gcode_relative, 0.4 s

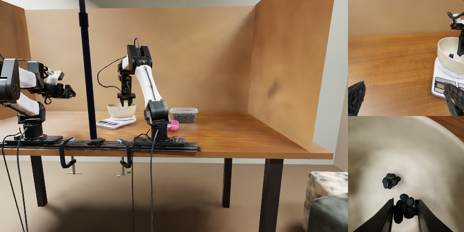R 432 3 81, 14 10 -98, 35 -94 -5, 21. L 255 255 185, 95 -17 -27, -18 -98 0, 95. Camera -767 -351 290, 98 6 -20, 6 -100 0

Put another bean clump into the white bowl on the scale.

T1 G91 G1 X0.4 Y0.1 Z0.8 A-0.2 B-0.1 C0.0 S20.1
T2 G91 G1 X0.0 Y0.0 Z0.0 A0.0 B0.0 C0.0 S96.2
